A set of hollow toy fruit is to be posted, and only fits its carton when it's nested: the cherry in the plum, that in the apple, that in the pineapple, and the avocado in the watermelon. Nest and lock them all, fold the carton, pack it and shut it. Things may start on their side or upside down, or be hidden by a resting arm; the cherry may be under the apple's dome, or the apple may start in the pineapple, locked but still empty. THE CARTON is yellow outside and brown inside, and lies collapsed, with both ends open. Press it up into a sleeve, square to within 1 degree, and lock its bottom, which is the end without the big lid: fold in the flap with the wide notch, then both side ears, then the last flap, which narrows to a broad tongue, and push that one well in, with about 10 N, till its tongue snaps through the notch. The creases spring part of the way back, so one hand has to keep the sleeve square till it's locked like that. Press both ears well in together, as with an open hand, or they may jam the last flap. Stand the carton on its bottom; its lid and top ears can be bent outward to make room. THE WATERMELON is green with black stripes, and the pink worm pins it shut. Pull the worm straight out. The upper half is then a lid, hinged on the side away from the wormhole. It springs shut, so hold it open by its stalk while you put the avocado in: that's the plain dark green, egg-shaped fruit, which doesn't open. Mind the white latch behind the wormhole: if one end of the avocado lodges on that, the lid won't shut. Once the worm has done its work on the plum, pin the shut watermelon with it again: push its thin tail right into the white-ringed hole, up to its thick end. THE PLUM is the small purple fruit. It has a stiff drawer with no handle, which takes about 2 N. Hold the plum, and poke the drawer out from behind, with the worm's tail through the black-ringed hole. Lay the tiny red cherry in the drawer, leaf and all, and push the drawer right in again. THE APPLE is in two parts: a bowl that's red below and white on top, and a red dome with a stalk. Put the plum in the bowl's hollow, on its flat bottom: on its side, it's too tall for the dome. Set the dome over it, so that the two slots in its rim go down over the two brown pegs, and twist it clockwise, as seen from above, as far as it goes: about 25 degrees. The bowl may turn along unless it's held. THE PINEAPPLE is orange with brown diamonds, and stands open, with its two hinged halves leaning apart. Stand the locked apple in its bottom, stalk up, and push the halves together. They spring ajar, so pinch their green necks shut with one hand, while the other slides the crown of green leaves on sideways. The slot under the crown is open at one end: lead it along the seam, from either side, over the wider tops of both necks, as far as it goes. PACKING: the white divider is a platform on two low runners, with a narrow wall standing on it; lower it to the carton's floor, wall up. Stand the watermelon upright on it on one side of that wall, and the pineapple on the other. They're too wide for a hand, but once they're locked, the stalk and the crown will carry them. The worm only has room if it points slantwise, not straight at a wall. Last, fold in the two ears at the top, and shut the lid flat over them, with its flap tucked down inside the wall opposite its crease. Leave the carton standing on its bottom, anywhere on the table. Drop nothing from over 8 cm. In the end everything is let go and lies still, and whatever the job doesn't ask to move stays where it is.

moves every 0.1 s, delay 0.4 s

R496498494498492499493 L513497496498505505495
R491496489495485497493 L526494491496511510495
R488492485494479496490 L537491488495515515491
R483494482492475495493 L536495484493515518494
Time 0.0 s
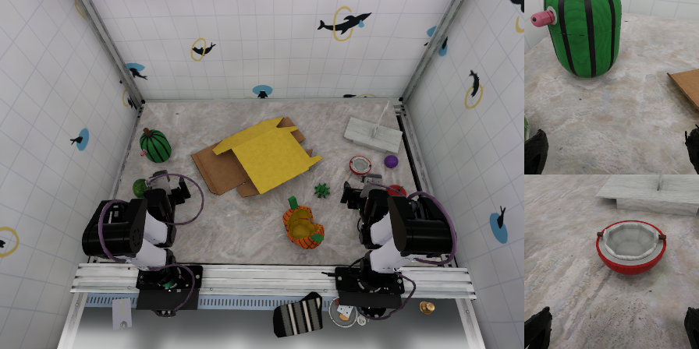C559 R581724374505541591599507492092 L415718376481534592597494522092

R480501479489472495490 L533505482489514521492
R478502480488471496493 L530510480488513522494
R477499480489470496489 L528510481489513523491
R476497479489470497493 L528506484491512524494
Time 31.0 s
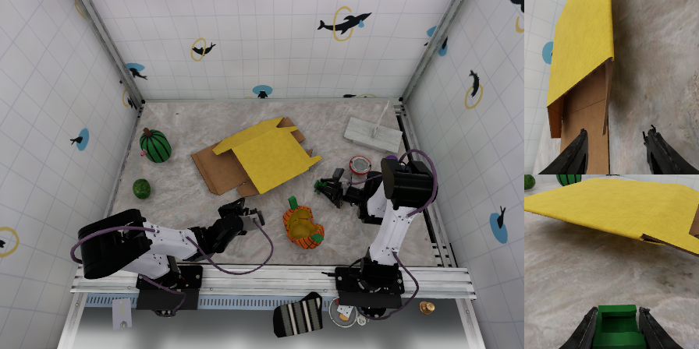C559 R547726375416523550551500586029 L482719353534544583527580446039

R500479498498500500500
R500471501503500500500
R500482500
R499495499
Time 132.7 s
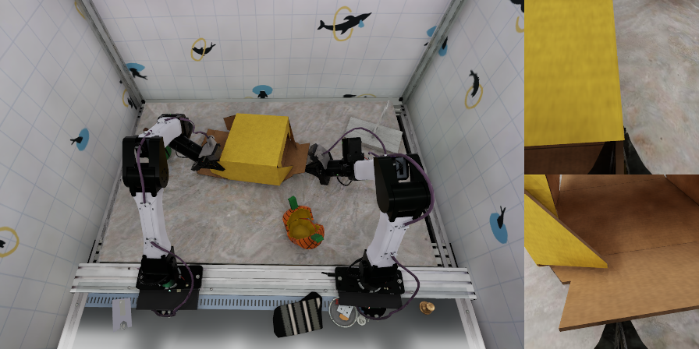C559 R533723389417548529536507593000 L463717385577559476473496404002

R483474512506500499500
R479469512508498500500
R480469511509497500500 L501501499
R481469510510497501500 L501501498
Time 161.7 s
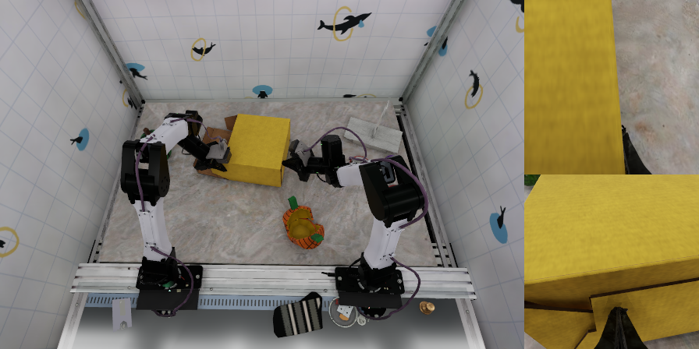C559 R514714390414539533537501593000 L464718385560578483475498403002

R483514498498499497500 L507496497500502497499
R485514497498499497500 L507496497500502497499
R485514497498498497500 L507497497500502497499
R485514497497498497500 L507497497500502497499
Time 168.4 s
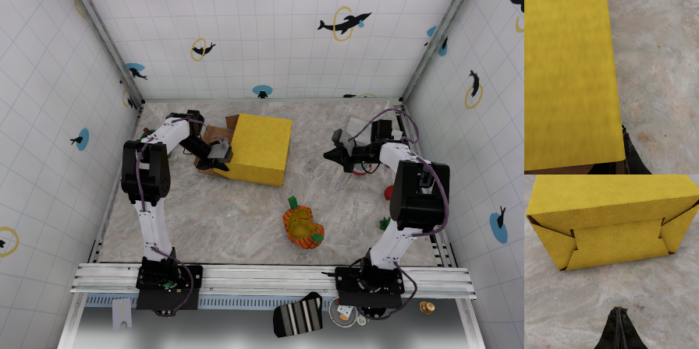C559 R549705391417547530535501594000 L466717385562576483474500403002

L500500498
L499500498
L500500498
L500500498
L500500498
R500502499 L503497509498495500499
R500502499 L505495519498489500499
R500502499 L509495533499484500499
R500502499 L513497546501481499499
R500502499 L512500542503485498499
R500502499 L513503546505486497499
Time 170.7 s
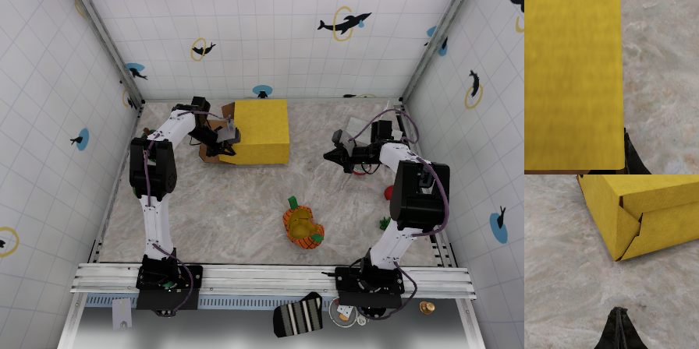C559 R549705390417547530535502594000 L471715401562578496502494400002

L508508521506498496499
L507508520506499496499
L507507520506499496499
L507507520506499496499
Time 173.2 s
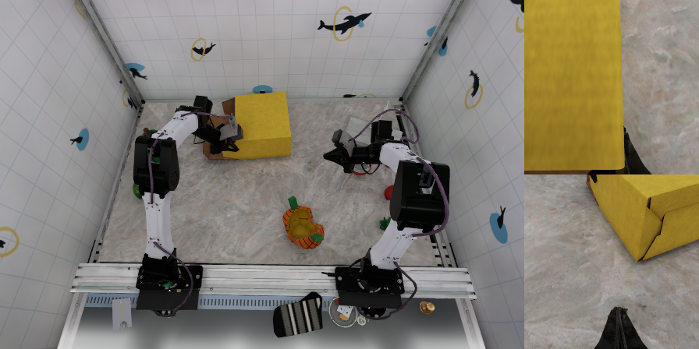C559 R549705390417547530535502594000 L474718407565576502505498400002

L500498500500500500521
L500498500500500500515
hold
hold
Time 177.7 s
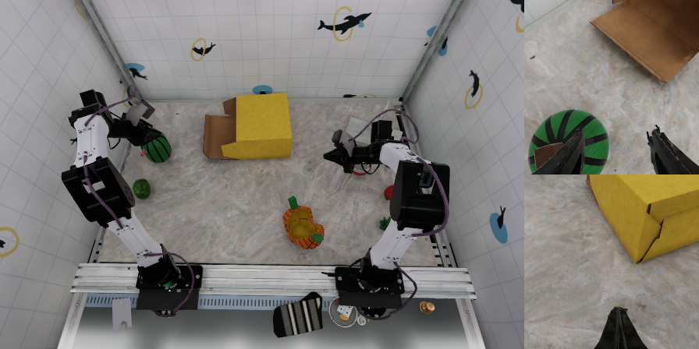C559 R549705390417547530535502594000 L407687406548572551575497434044

L480493495501491503500
L482493495501491503500
L483493495502492503500
L482493495502492503500
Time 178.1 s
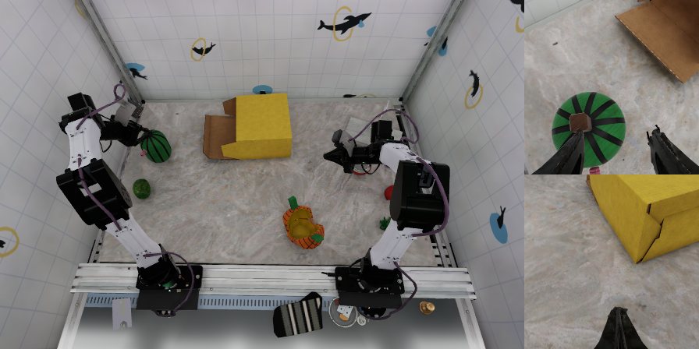C559 R549705390417547530535502594000 L400686406543571556582495443044

L482493494502492504500
L484492494502493504500
L487493494502494504500
L490492495502496504500
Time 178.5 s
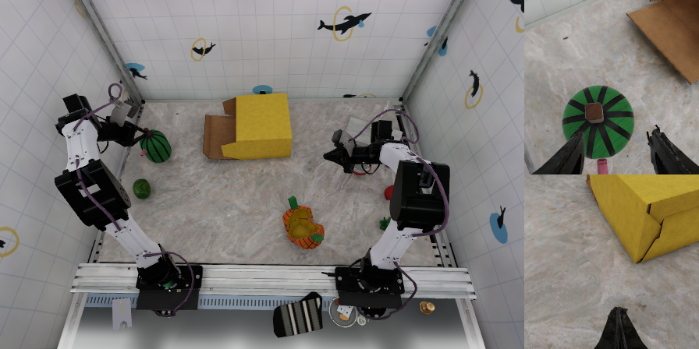C559 R549705390417547530535502594000 L396686406540571558585494448044

L492493494502496504500
L492493495502497504500
L492493495502497504500
L492493495502497504500
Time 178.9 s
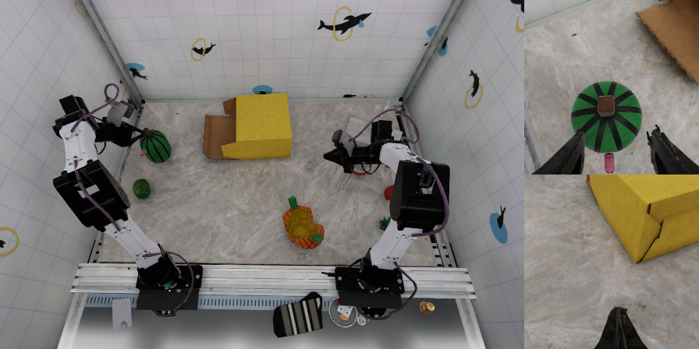C559 R549705390417547530535502594000 L394686406538571560587494452044

L493493495502497503500
L496495497
L498499499
L499502500
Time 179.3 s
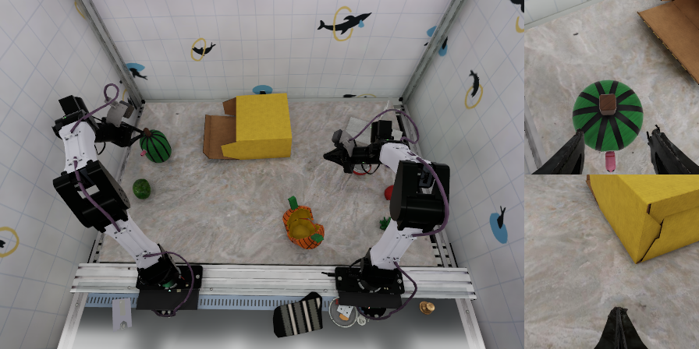C559 R549705390417547530535502594000 L393686405536571560588495452044

L500503500
hold
hold
hold
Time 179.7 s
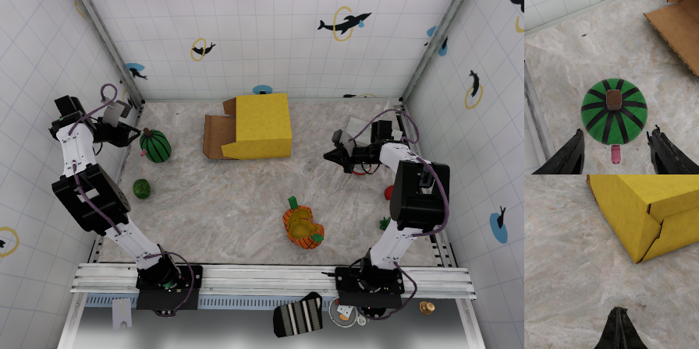C559 R549705390417547530535502594000 L392684404533571562589499454044

hold
L500505507500499500500
L500509513501499501500
L502513516
L505519518
L508523519499500500500
L509527519
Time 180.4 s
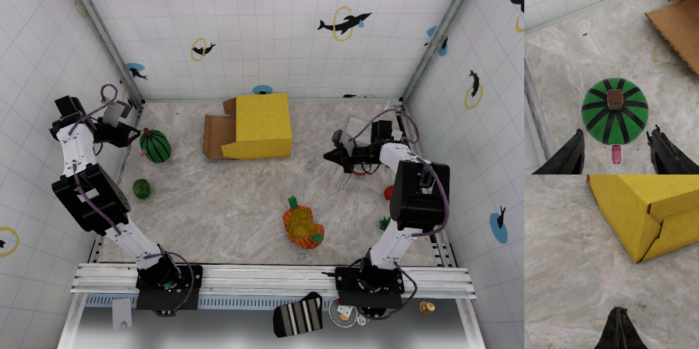C559 R549705390417547530535502594000 L391684405532571563589499455044

L507528518
L506525517498499499500
L505522515
L505520513
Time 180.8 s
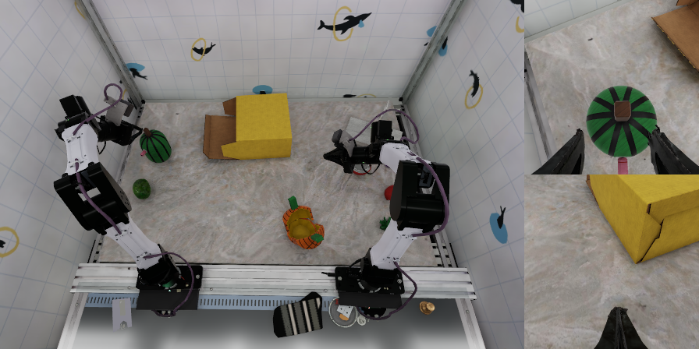C559 R549705390417547530535502594000 L392686408531570565590501456044

L505520510497500499500
L506521509497501498500
L507522508496501498500
L508522507496502498500
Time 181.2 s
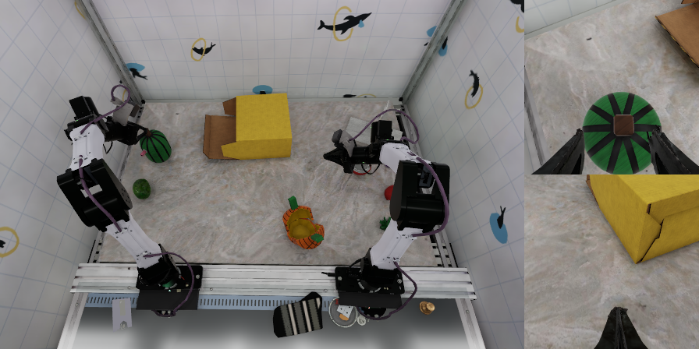C559 R549705390417547530535502594000 L394690411530570565590501457044

L507520506497502499500
L506517505497502499500
L505515505497501499500
L504514505
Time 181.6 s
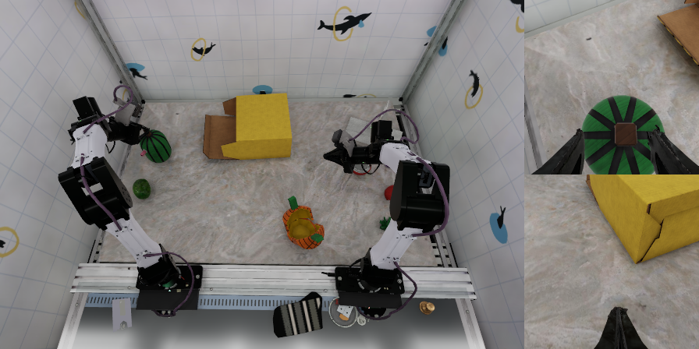C559 R549705390417547530535502594000 L394692413530570565591500458044

L504514505
L504514505
L503511504
L502505502
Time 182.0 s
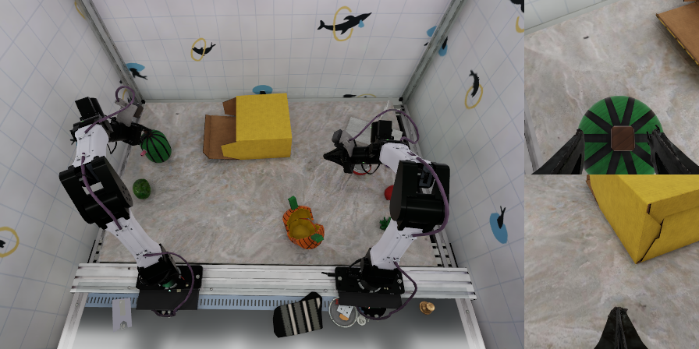C559 R549705390417547530535502594000 L395694413531570564590500457044

hold
L499497501
L500498501
L500498501
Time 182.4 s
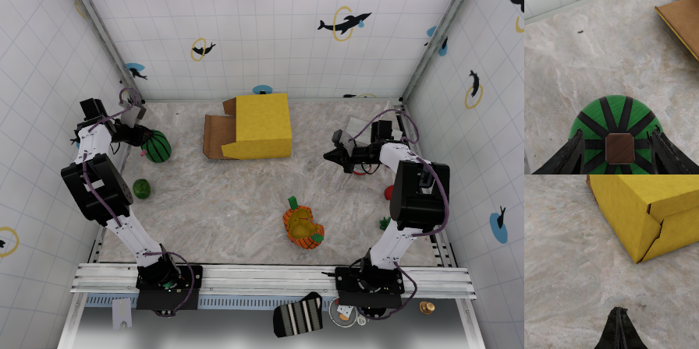C559 R549705390417547530535502594000 L396698414532572562590497456044

L500498501
L500498501
L500498501
L500498501
L500498501
L499498501
L499498500501500500479
L499498500501500500479
L499498500501500500489
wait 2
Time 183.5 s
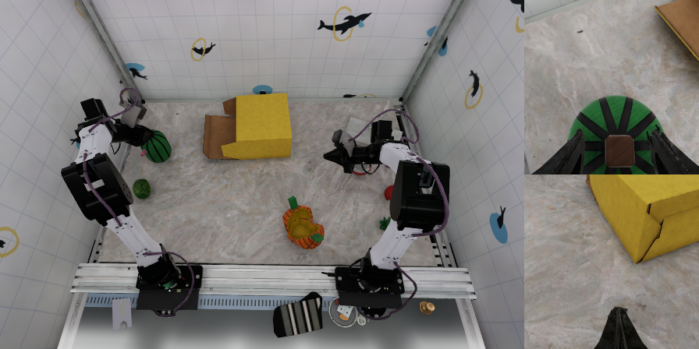C559 R549705390417547530535502594000 L396698414532572562590497456039

hold
L503501496498500499476
L505504491495501497476
L504492492496501498487
L504479493496501498487
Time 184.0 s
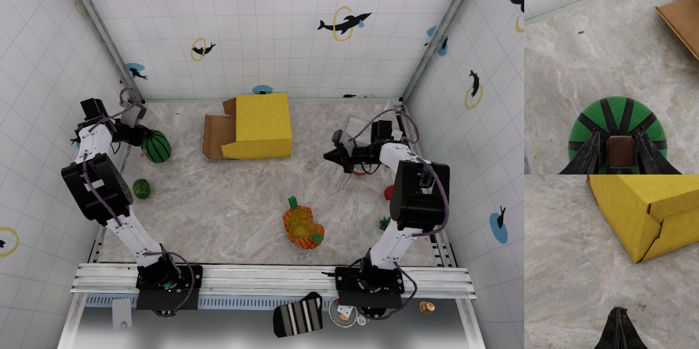C559 R549705390417547530535502594000 L396698414532572562590498456024

L511468493499502499487
L516459495503504500490
L527465491504506501490
L539468485505509501490
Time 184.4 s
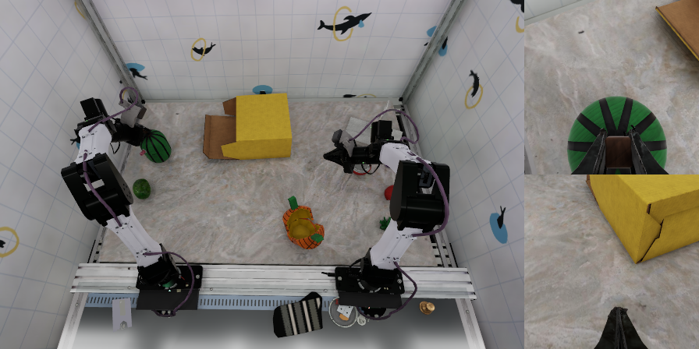C559 R549705390417547530535502594000 L396697414532572561590497457014

L546469479506510501490
L538473480506508500490
L536479480505508500490
L537483481505508500490
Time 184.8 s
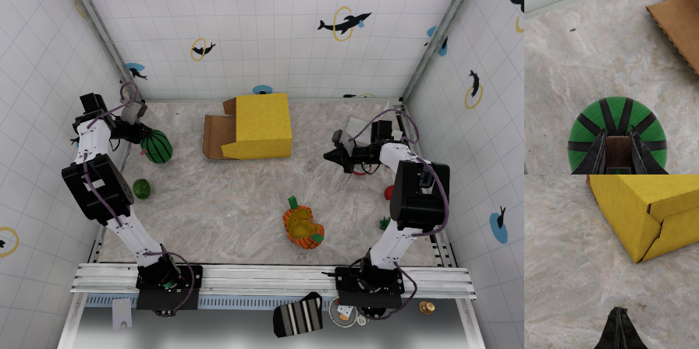C559 R549705390417547530535502594000 L400694412534574558589495455014

L542484477505509500490
L535481483506508500490
L535479485507508500490
L535480484507508500490
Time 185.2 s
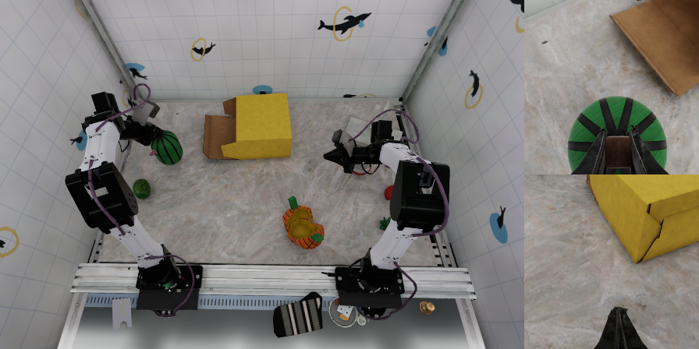C559 R549705390417547530535502594000 L411690407538574555585495448015

L540483479506508499490
L534483484506507499490
L534482485507507499490
L534483485507507499490
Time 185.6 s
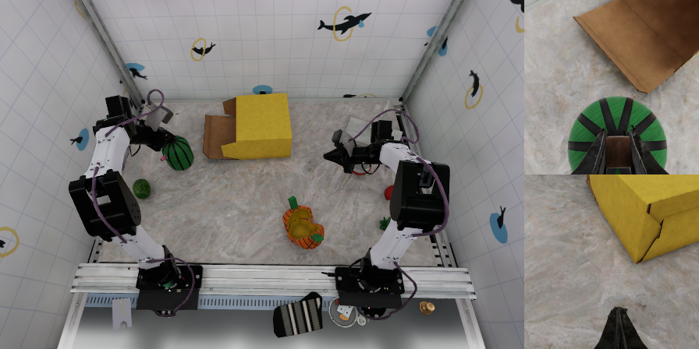C559 R549705390417547530535502594000 L423690401542575551581495441015

L539484481507507499490
L532484485507506499490
L532483486507506498490
L533483487507506498490
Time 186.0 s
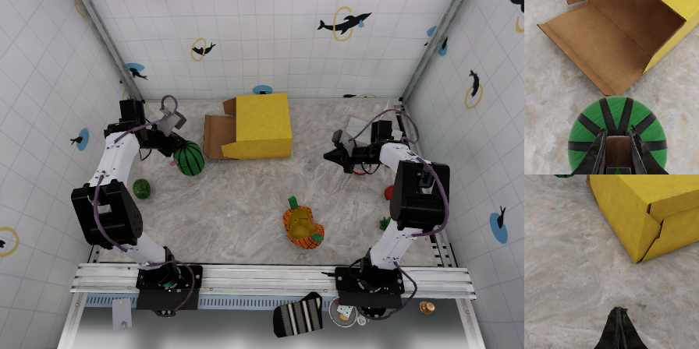C559 R549705390417547530535502594000 L434690396546575547576495435015

L538485484507507499490
L532485486507506498490
L531485486507505498490
L531485486507505498490
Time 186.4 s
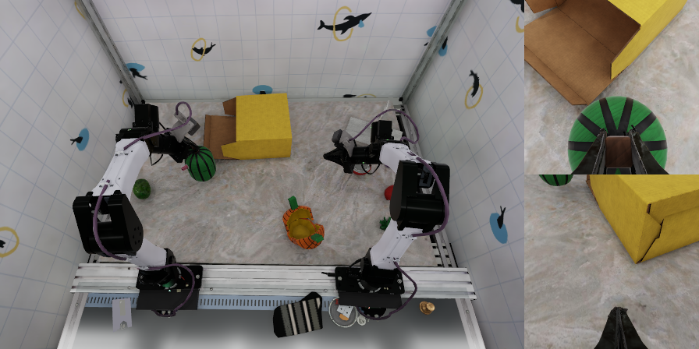C559 R549705390417547530535502594000 L445690390550575544570495429015

L537485485507506498490
L531484488507505497490
L531484488507505497490
L532485487507505497490
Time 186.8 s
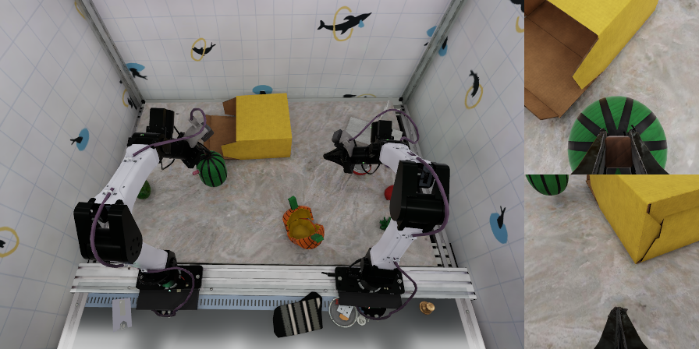C559 R549705390417547530535502594000 L455690384553575540565495424015

L537485485507506498490
L530484488507505497490
L530483492508504496490
L530482495510503495490
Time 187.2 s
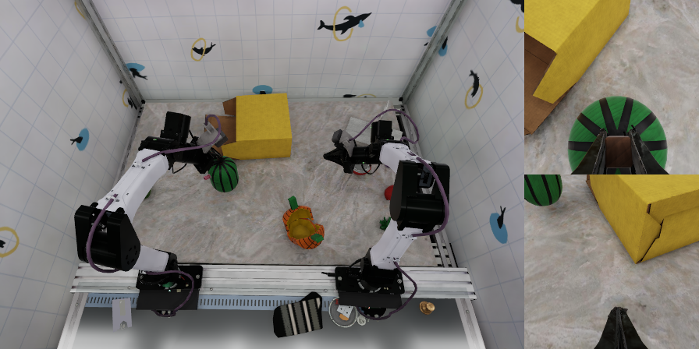C559 R549705390417547530535502594000 L466690379556575535559494419015

L528481498511503495490
L522489498510503495490
L511497502509501495490
L504498504508499496490
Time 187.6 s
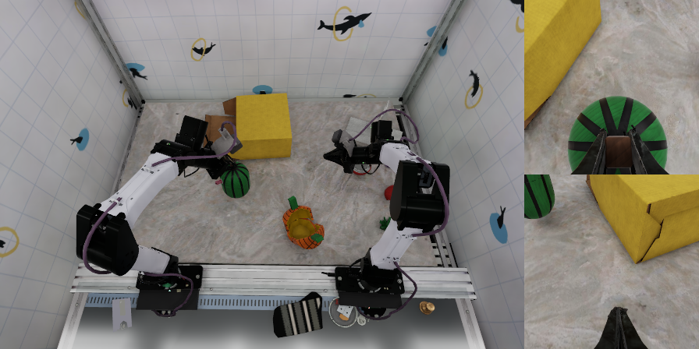C559 R549705390417547530535502594000 L477690373558576531553495415015

L503497504508499496490
L503494506508499495490
L504493507509500495490
L504491506508500496490
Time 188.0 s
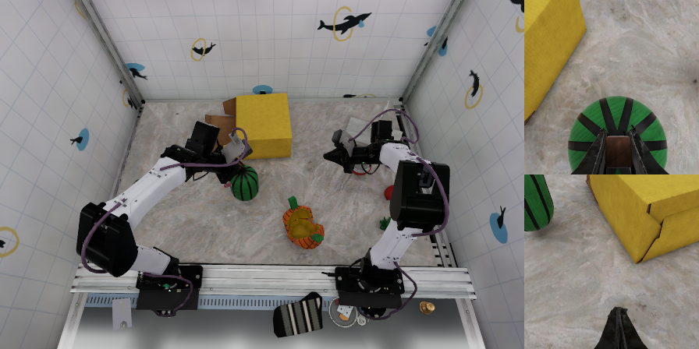C559 R549705390417547530535502594000 L483692371559575530549495413015

L504490505508500496490
L503491505507500496490
L503494503506500496490
L502496502505500497490
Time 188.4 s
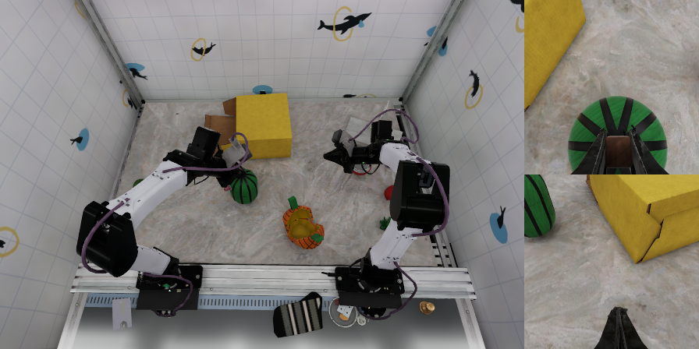C559 R549705390417547530535502594000 L482696370559575530550495413015

L501497501505500498490
L501497501505501498490
L501496501505501498490
L501497501504501498490
